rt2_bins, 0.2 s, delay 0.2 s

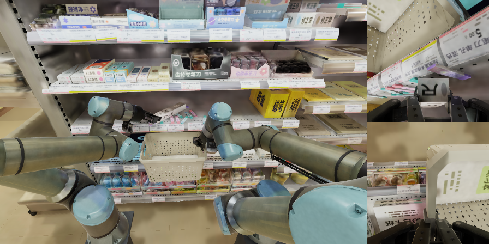R 300 -102 729, 40 11 -91, 0 99 12, 4. L 405 127 851, 60 -59 -54, 70 71 0, 37. Camera -329 15 1316, 83 -3 -56, -4 -100 -1

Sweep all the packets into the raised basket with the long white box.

0 128 133 128 128 128 128 254 129 134 128 128 128 130 255
